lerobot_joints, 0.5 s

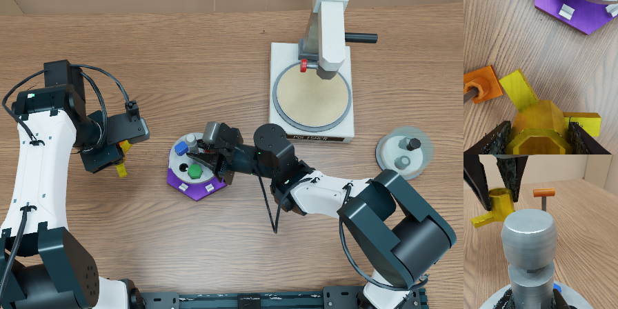R joints 39 107 43 49 -35 -8, 310 110 135, 28 93 -22, 96 -29 -1, 18. L joints 9 95 79 -71 10 76, 304 271 143, 7 -16 -98, -92 -39 0, 36. Camera 26 45 903, 33 -1 -94, -3 -100 1
{"right_j1.pos": 39.0, "right_j2.pos": 107.1, "right_j3.pos": 43.3, "right_j4.pos": 48.6, "right_j5.pos": -34.5, "right_j6.pos": -7.9, "right_grip.pos": 21, "left_j1.pos": 9.3, "left_j2.pos": 94.5, "left_j3.pos": 78.7, "left_j4.pos": -71.5, "left_j5.pos": 9.6, "left_j6.pos": 76.1, "left_grip.pos": 40}

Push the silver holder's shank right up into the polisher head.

{"right_j1.pos": 27.8, "right_j2.pos": 91.5, "right_j3.pos": 31.9, "right_j4.pos": 46.6, "right_j5.pos": -32.8, "right_j6.pos": -7.4, "right_grip.pos": 0, "left_j1.pos": 9.3, "left_j2.pos": 94.5, "left_j3.pos": 78.7, "left_j4.pos": -71.5, "left_j5.pos": 9.6, "left_j6.pos": 76.1, "left_grip.pos": 0}
